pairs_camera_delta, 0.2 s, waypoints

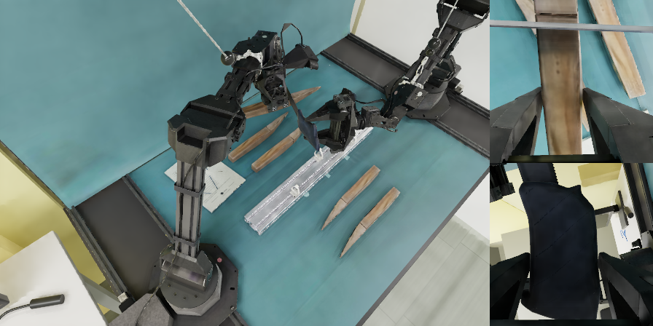R 162 -87 801, -99 12 -7, 5 75 66, 47. L 68 -161 875, 11 54 84, 32 78 -54, 27. Camera 792, 0 -56 -83

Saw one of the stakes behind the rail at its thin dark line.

R: position x=+11 y=+12 z=-1 rotation rx=+0.4 ry=-0.4 rz=-2.0 grip=-44 | L: position x=+0 y=+1 z=+1 rotation rx=+0.3 ry=+1.2 rz=-0.6 grip=-27
